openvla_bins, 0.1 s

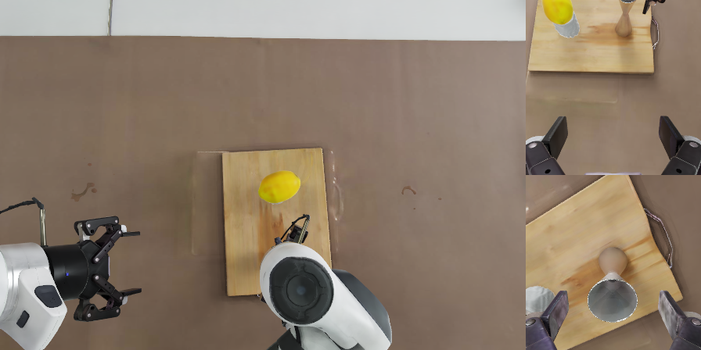R 36 172 722, -1 14 99, -43 89 -13, 88. L -210 145 602, 48 9 87, 7 99 -14, 88. Camera 856, 2 -14 -99

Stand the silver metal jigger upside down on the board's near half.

128 128 127 128 128 128 255 128 128 128 128 128 128 255
